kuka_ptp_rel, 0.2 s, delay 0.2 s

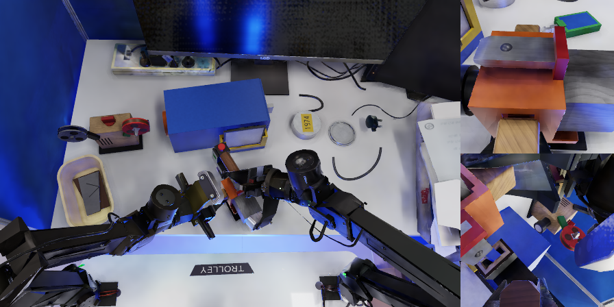R joints 39 66 35 0 -21 -140, 237 -40 149, 37 78 -50, -35 61 71, 22. L joints -52 85 22 35 10 6, 209 -3 58, 39 -78 -49, -89 -46 2, 24. Camera 7 -2 856, 37 -3 -93, -2 -100 3

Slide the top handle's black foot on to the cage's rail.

R: PTP_REL {A1 -0.02, A2 -0.54, A3 -0.32, A4 -0.18, A5 -0.08, A6 0.03}
R: GRIP(0.0)
L: GRIP(0.0)
